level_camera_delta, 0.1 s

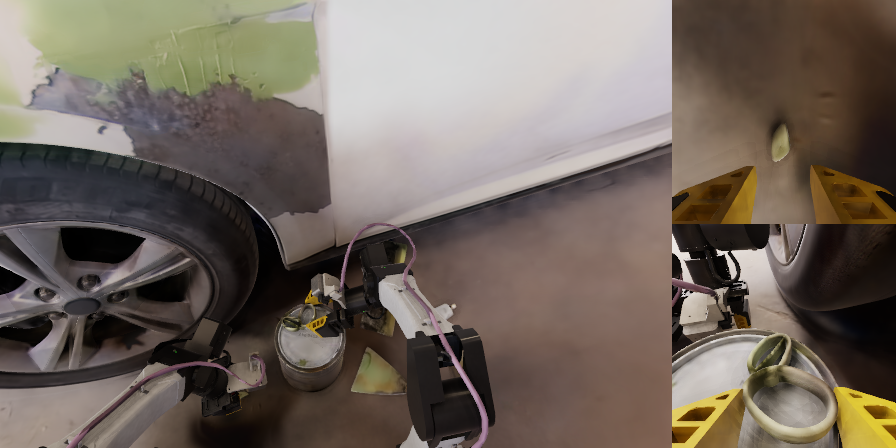R -34 702 339, -91 40 -10, -10 2 99, 53. L -203 831 209, 24 97 7, 29 -1 -96, 33. Camera 872, 2 76 65, 100 -3 0

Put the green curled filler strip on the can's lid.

R498491496499500504496 L500500500500500500499
